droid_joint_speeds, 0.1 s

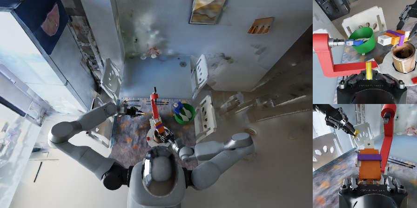R joints 19 35 -107 138 70 15 49, 372 -30 201, 72 55 -43, 59 -81 -6, 54. L joints 120 32 -59 -103 -56 -12 31, 493 125 257, 25 -73 -63, -93 1 -37, 13. Camera -87 26 1425, 50 -1 -87, 3 -100 2

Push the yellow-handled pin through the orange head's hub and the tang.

[-0.11, 0.20, 0.18, -0.02, 0.10, 0.04, 0.29, 0.87, 0.11, -0.04, -0.10, 0.09, -0.05, -0.27, -0.03, 1.00]
